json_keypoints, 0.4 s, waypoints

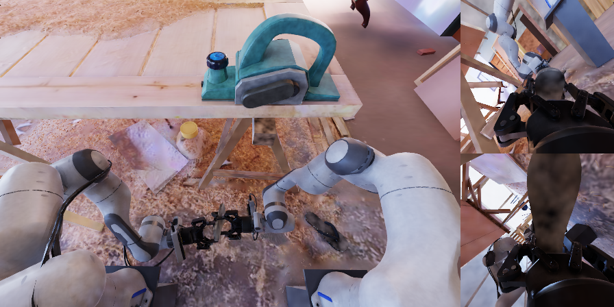R 253 64 223, -2 99 -16, -71 -13 -69, 76. L 223 68 252, 13 -99 9, -69 -15 -71, 88. Camera 58 -1 1151, 55 1 -84, 1 -100 -1
{"right": {"points": [256.2, -54.2, 243.2, 287.4, 70.4, 256.6, 219.4, 57.8, 190.3]}, "left": {"points": [207.3, 186.9, 241.2, 185.3, 60.2, 213.6, 259.8, 76.4, 289.6]}}

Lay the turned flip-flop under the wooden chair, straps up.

{"right": {"points": [258.0, -57.3, 237.3, 272.9, 64.9, 236.0, 234.3, 56.6, 196.9]}, "left": {"points": [207.6, 171.2, 240.0, 185.0, 44.8, 211.7, 259.6, 60.3, 287.7]}}
